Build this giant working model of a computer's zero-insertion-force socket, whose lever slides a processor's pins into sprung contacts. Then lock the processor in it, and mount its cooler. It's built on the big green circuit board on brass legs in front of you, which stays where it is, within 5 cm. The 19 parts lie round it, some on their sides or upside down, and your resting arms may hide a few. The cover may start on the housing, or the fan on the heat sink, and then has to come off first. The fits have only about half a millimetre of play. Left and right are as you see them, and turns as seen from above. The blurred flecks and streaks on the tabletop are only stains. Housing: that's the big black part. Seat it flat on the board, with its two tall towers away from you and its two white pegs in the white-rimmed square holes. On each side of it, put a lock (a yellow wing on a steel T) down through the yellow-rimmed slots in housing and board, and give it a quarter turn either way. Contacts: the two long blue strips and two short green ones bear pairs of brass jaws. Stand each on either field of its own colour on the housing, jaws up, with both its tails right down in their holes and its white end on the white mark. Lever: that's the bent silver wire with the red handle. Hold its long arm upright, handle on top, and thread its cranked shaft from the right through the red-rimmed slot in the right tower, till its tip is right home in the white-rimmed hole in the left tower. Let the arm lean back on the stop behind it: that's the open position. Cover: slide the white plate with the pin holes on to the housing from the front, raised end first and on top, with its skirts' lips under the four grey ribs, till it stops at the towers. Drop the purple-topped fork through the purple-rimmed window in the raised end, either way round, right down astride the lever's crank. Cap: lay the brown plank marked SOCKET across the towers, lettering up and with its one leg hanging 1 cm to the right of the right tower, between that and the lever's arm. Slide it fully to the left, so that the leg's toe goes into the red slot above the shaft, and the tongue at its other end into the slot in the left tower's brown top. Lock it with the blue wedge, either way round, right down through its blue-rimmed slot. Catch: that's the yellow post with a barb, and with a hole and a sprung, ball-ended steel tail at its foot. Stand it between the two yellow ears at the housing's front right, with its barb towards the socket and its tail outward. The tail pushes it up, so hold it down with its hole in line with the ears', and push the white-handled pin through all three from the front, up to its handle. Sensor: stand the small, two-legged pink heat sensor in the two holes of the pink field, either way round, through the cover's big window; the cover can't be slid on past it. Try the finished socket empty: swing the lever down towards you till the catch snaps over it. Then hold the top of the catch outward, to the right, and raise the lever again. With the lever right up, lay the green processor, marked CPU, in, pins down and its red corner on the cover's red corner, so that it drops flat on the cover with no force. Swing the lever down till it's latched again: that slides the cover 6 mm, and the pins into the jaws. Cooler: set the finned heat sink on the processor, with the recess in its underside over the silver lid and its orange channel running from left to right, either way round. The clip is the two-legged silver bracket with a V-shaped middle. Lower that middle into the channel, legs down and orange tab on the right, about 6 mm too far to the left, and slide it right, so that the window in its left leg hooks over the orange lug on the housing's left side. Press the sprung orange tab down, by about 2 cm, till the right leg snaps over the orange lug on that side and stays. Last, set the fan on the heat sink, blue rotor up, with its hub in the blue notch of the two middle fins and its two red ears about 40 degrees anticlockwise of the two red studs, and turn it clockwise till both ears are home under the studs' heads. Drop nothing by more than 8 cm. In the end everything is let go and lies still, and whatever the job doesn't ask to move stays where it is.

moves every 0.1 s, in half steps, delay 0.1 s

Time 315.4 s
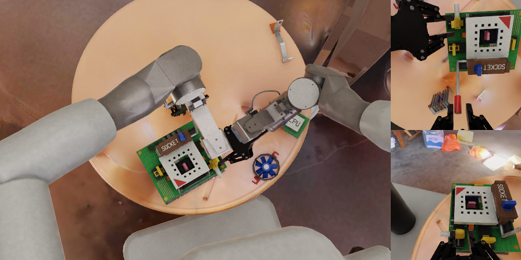C576 R508796308432557455445500584020e597705297 L492776334501600504413503451020e435675281

hold
L502500500500510500487
L502502498498520500487
L500502502498514502493
L497500503
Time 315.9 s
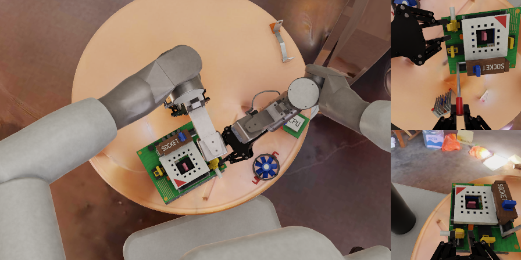C576 R508796308432558455445500584020e597705297 L492776333502600503409503459011e436675282

L497500503
L497500503
L497500503502500500504
L497500503
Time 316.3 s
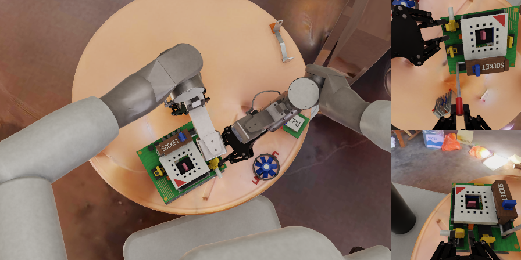C576 R508796308432558455445500584020e597705297 L492777333502600502409502460011e436674282

L498498502
L497498503
L497500503
L497500503
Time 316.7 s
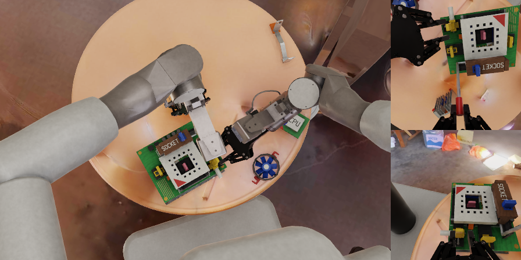C576 R508796308432558455445500584020e597705297 L492776333502600503409503460011e436674282

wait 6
L496498501
L496498499
L494500499
L494500499
L494500499
L495500497
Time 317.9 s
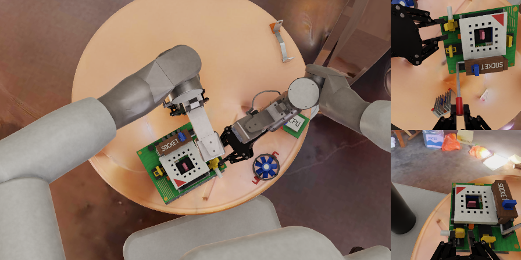C576 R508796308432558455445500584020e597705297 L492776333502600503409503460011e435674282

L497500497
hold
hold
hold
